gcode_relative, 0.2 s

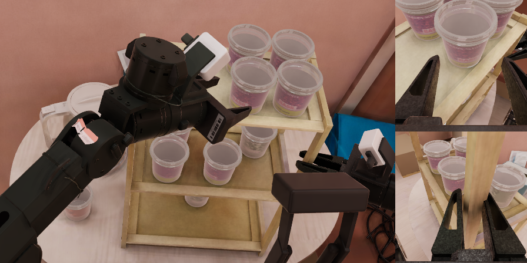R 215 -117 325, 58 80 -13, 81 -59 0, 21. L 232 38 461, 52 -79 -31, -84 -54 -1, 66. Camera -250 218 954, 64 -19 -75, -14 -98 13

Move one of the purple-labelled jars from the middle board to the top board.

T1 G91 G1 X0.0 Y0.0 Z0.0 A0.0 B0.0 C0.0 S12.2
T2 G91 G1 X-21.5 Y14.4 Z-2.7 A-0.5 B-0.7 C3.2 S66.7
